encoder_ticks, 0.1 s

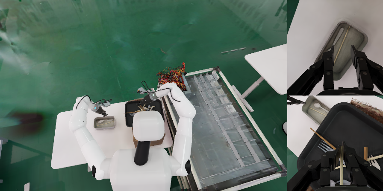R joints 124 -75 -93 38 -55 -75 74, 533 27 393, 14 57 -81, 63 -68 -37, 3. L joints -115 55 104 -32 69 72 -29, 536 343 228, 21 -15 -97, -81 -58 -9, 29. Camera -107 -27 1581, 52 0 -85, -3 -100 -2
3457,1196,994,2484,1421,1197,2885,3,735,2669,3229,1686,2829,2863,1720,29

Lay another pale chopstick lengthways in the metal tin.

3461,1205,992,2514,1426,1225,2949,0,700,2654,3221,1677,2806,2908,1649,29
